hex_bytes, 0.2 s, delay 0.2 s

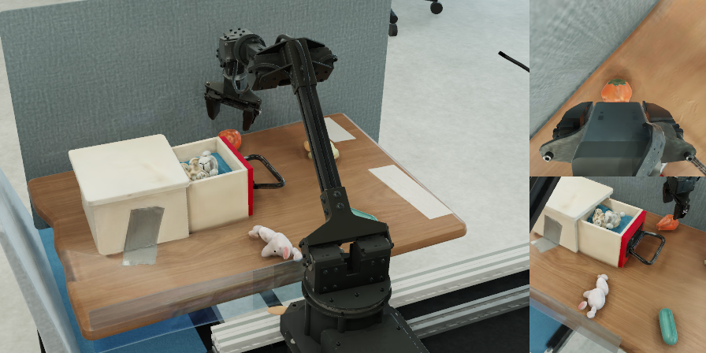R -53 649 1216, -8 97 25, 92 16 -35, 55. Camera 725, 0 53 85, 100 -1 0

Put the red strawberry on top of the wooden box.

80081585A800800800020
